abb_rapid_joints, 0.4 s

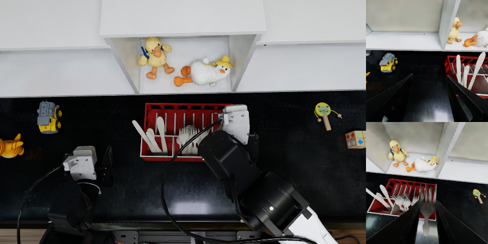R joints 43 71 71 -52 30 27, 290 -97 270, 73 -1 -68, 5 -100 7, 25. L joints -8 28 25 -22 -7 -4, 254 233 191, 91 0 -42, 0 -100 0, 59. Camera 147 -3 848, 27 2 -96, 0 -100 -2
T_ROB_R: MoveAbsJ [43.3,71.1,71.3,-51.9,30.4,26.9], vmax, fine, tool0;
T_ROB_R: g_MoveTo 25.5;
T_ROB_L: MoveAbsJ [-7.9,27.7,25.0,-22.2,-7.4,-3.5], vmax, fine, tool0;
T_ROB_L: g_MoveTo 59.4;

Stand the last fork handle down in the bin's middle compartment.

T_ROB_R: MoveAbsJ [61.4,74.9,65.0,-26.4,52.6,26.8], vmax, fine, tool0;
T_ROB_R: g_MoveTo 21.3;
T_ROB_L: g_MoveTo 60.1;
